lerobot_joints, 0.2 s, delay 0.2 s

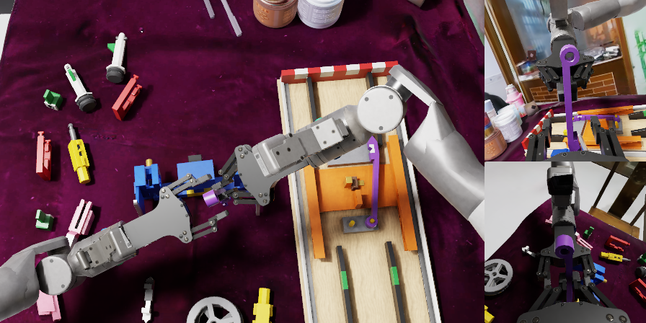R joints 69 34 -82 -77 43 -12 66, 370 58 236, -35 83 -44, 84 48 24, 8. L joints -53 59 110 -96 -36 -58 8, 372 71 194, 45 -87 20, -85 -48 -23, 52. Camera 126 13 1113, 32 2 -95, 6 -100 0
{"right_j1.pos": 68.5, "right_j2.pos": 33.6, "right_j3.pos": -81.8, "right_j4.pos": -77.2, "right_j5.pos": 42.7, "right_j6.pos": -12.0, "right_j7.pos": 65.8, "right_grip.pos": 10, "left_j1.pos": -53.1, "left_j2.pos": 59.3, "left_j3.pos": 109.6, "left_j4.pos": -95.6, "left_j5.pos": -36.0, "left_j6.pos": -57.9, "left_j7.pos": 7.9, "left_grip.pos": 72}

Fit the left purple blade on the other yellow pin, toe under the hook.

{"right_j1.pos": 71.4, "right_j2.pos": 34.4, "right_j3.pos": -83.1, "right_j4.pos": -77.6, "right_j5.pos": 42.1, "right_j6.pos": -12.7, "right_j7.pos": 67.4, "right_grip.pos": 0, "left_j1.pos": -56.5, "left_j2.pos": 65.8, "left_j3.pos": 113.2, "left_j4.pos": -97.1, "left_j5.pos": -42.7, "left_j6.pos": -56.9, "left_j7.pos": -2.1, "left_grip.pos": 73}
